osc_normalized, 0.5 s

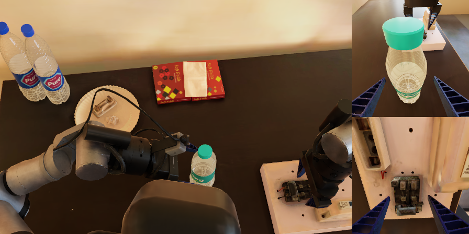R 315 -316 66, -2 0 -100, -97 -26 2, 73. L 316 -44 113, 15 -88 -46, -98 -18 2, 93. Camera -41 -34 994, 49 7 -87, 14 -99 0

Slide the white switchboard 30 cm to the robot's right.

[0.004, 0.003, 0.445, -0.009, -0.015, -0.003, -1.00, -0.043, 0.263, 0.305, -0.003, -0.011, 0.009, -1.00]
